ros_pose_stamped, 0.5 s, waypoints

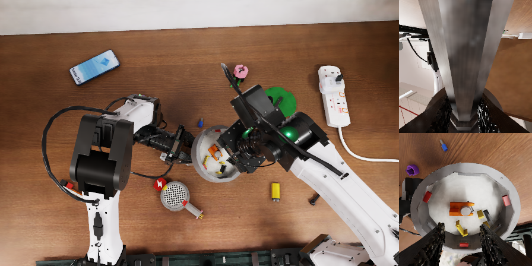R 251 -38 209, 17 41 -90, -73 -56 -39, 39. L 270 14 104, -37 -91 -16, 92 -38 0, 30. Camera 33 24 906, 35 0 -94, -4 -100 -1
right_pose: {position: {x: 0.2507, y: -0.0376, z: 0.2092}, orientation: {x: -0.884, y: 0.408, z: 0.010, w: 0.226}}
right_gripper: {position: 0.0387}
left_pose: {position: {x: 0.2704, y: 0.0137, z: 0.1037}, orientation: {x: 0.634, y: 0.424, z: -0.537, w: 0.361}}
left_gripper: {position: 0.0300}

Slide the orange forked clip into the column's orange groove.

right_pose: {position: {x: 0.2432, y: -0.0629, z: 0.2291}, orientation: {x: -0.917, y: 0.349, z: 0.005, w: 0.192}}
right_gripper: {position: 0.0378}
left_pose: {position: {x: 0.2723, y: 0.0157, z: 0.1035}, orientation: {x: 0.632, y: 0.427, z: -0.536, w: 0.363}}
left_gripper: {position: 0.0156}
